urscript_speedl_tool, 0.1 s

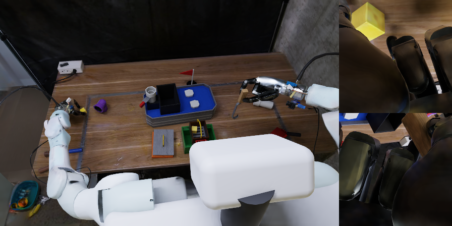R 284 703 586, -90 40 -17, 17 -4 -98, 15, tips 38 -145 240, 38 -168 240, 32 -137 143, 51 -142 133, 63 -144 118. L -477 1014 749, 24 94 25, -73 0 69, 49, tips -46 137 237, -47 197 237, -17 148 143, 1 155 132, 19 160 122. Camera 1039, 0 81 59, 100 0 0

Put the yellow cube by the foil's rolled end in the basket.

speedl(in_tool([0.000, 0.000, 0.000, 0.00, 0.00, 0.00]), a=5) # right
rq_move(255) # right
set_thumb([0.000, 0.000, 0.000]) # right
set_index([0.000, 0.000, 0.000]) # right
set_middle([0.000, 0.000, 0.000]) # right
set_ring([0.000, 0.000, 0.000]) # right
set_little([0.000, 0.000, 0.000]) # right
speedl(in_tool([0.002, 0.002, 0.026, 0.00, 0.00, 0.00]), a=5) # left
rq_move(125) # left
set_thumb([0.000, 0.000, 0.000]) # left
set_index([0.000, 0.000, 0.000]) # left
set_middle([0.000, 0.000, 0.000]) # left
set_ring([0.000, 0.000, 0.000]) # left
set_little([0.000, 0.000, 0.000]) # left
